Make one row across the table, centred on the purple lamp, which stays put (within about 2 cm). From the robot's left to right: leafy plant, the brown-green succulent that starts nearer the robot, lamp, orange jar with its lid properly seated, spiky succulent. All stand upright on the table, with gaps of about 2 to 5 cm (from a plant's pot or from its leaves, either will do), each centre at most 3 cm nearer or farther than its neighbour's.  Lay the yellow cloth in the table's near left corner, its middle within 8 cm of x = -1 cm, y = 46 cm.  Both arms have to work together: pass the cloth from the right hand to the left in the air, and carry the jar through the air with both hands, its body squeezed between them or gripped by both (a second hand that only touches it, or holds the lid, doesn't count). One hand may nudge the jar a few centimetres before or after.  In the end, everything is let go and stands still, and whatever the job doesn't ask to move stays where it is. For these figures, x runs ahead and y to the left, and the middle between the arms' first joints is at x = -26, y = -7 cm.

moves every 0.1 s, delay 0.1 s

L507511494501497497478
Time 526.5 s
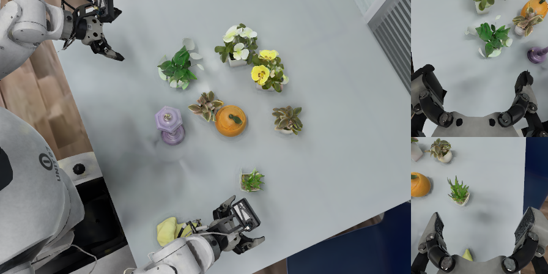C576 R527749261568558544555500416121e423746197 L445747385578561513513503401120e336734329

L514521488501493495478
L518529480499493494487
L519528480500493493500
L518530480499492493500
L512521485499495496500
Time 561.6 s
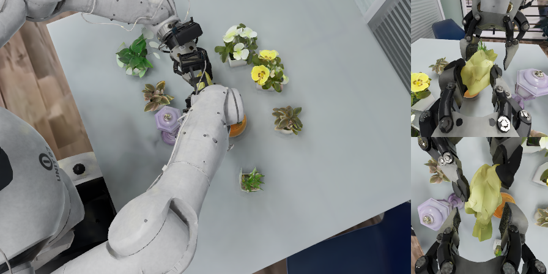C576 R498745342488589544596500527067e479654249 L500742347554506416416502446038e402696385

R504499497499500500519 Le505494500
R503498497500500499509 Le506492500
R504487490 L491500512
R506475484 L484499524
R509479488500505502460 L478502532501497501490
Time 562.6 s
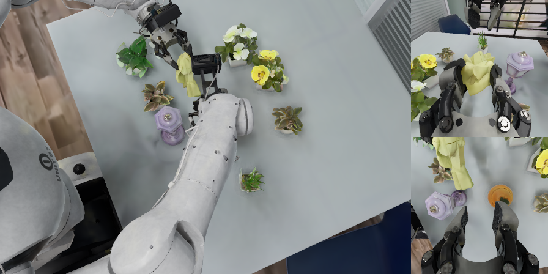C576 R503737336489587547599505515034e481650241 L486742361559509419419501441037e390690392

R507506496501511506474 L468503522501490503490
R505504497501507504492 L477503513500493503490
R504505498500507504500 L478502512500493502490
R506506498501510505500 L473503516500491502490
R508508497501511506500 L467505521500490504490
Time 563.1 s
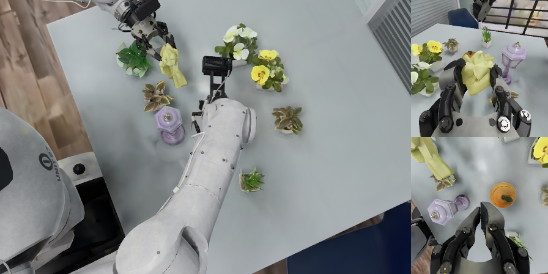C576 R505739336489586550599513499000e483652239 L474742369568513428428500431037e375685395

R505506497500507504500 L477504513500493503490
R505505497500507504500 L478503513500493502490
R507505498501510505500e507510491 L473503517500491502490
R508507497501511505500e508512490 L467505521500489503490
R504506498501507504500 L478504513499493503490
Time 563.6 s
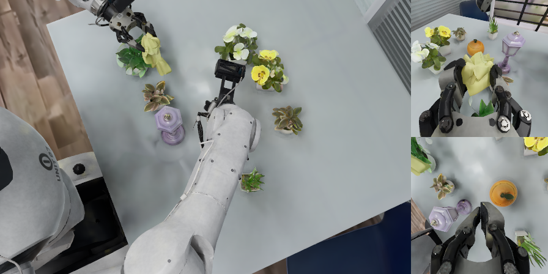C576 R509741335492584554596521483000e485655236 L461744377577518439438500422037e360679395

R503506497501507505500 L478504513499493503490
R506506497501510506500 L473503517500490502490
R507507497501511506500 L466506521500489503490
R504505498500507504500 L477504513499492502490
R505505498500508504500 L478503514499492502490
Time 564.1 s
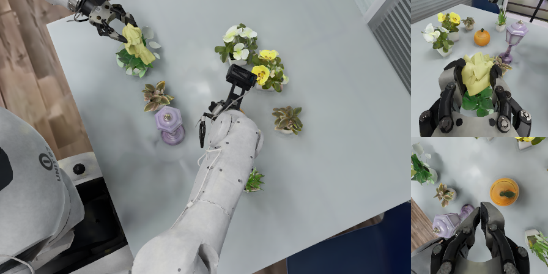C576 R512744334493582556591529470000e487658234 L450745385583522449448499415037e350674393

R507506498501510505500 L472503517500491502490
R508508497501511505500 L466506521500489503490
R505506497501507504500 L477504513499492502490
R504505498501507504500 L478504513499492502490
R506506498501510505500 L473504517500490502490
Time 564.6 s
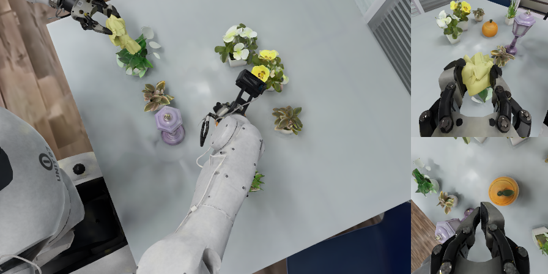C576 R515746333496581558583535457000e488661232 L438746392588526460458499409037e341670390

R507507497501511506500 L466507521500488503490
R504506497500507504500e504510494 L476505513499491502490
R505506497501507504500e504511493 L477509512500492502490
R506506498502510506500 L474513516500490502490
R507507497501511506500 L467517520500489503490
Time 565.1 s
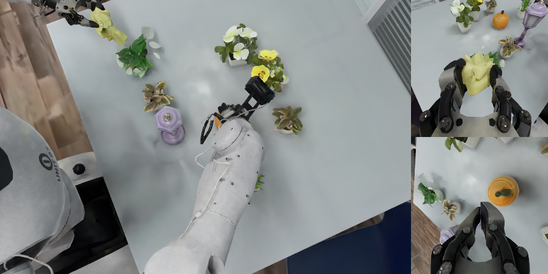C576 R518748333499580561573542446000e490665230 L427748400591530472471500404037e335666386

R504505498500507504500 L477512513500492502490
R505505498500507504500 L479516512500493501490
R507506498501510505500 L477521514500492501490e511505507
R508507497501512506500 L471528516499491503490
R505506497501507504500 L479520509499494502490
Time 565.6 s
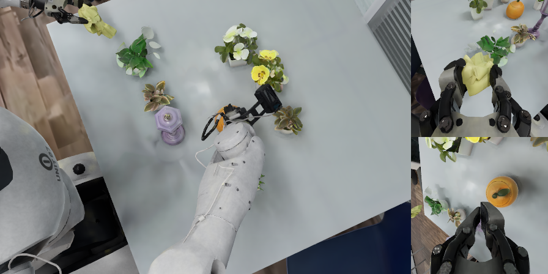C576 R521751332503579562557549434000e490668229 L415757409593534486485500401037e337666387

R505505498501507504500 L480522509500494502490
R507506497501510505500 L478525513501492502490
R508507497501511506500 L473531513501492503490
R505506497501507504500e502511495 L480521509500495502490
R505505498501507504500e502512494 L486522504500497502490
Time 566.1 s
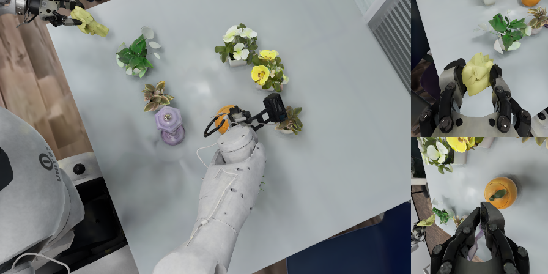C576 R525754331507578563543555428000e491672227 L406768414593536495494501400037e343672390

R505506498501509505500 L490522506500497501490
R505506498501509505500 L490523502
R504505497501507504500 L491518504501498501490
R504504498500505503500 L492514503
R504505498500505503500 L493511502
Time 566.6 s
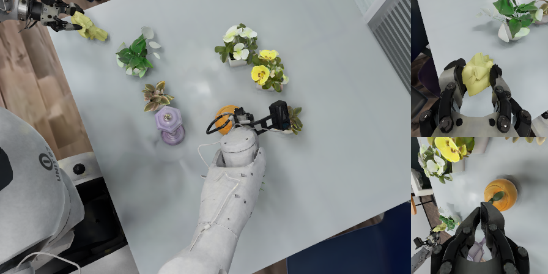C576 R527755330510577563530558424000e491675225 L403776416593537497497501400037e348679392

R503504498501506503500 L495509502
R502505498500505503500 L496508502
R502505498500504503500 L496507502
R503504499501504503500 L495507502
R502504499500505503500 L495507502
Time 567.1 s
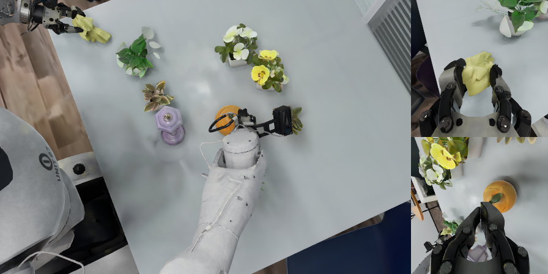C576 R529757329512577563520560423000e491677225 L403781416593538497497501400037e351684392

R503504497500505503500 L495506502
R502502498500503502500 L496504502e497504498
R502502498 L496502502e496502498
L495501503
L495501502
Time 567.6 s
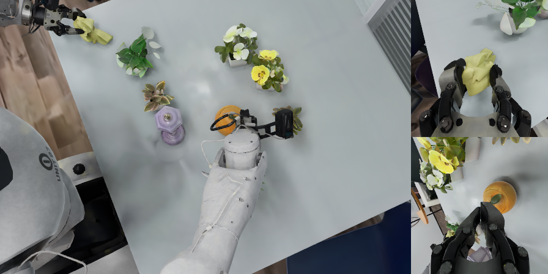C576 R530758329513577562514561422000e491678225 L403783416593537497497501400037e351686392

L496500502
L497500502
L498499502
hold
hold
